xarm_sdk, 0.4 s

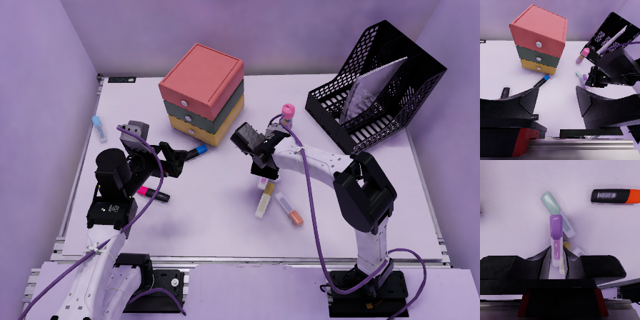R 319 -38 65, 48 -14 -87, -30 -95 -1, 25. L 290 220 237, 89 -41 -19, -35 -89 28, 82. Camera -171 25 972, 50 2 -86, 1 -100 -1
right.set_servo_cartesian([319.0, -37.6, 64.9, -179.3, -29.7, -17.8])
right.set_gripper_position(254)
left.set_servo_cartesian([289.8, 220.0, 237.2, 124.6, -70.1, 32.3])
left.set_gripper_position(850)

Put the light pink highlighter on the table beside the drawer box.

right.set_servo_cartesian([329.4, 20.5, 35.9, -178.8, -30.3, -22.6])
right.set_gripper_position(0)
left.set_servo_cartesian([289.8, 220.1, 237.2, 124.5, -70.1, 32.3])
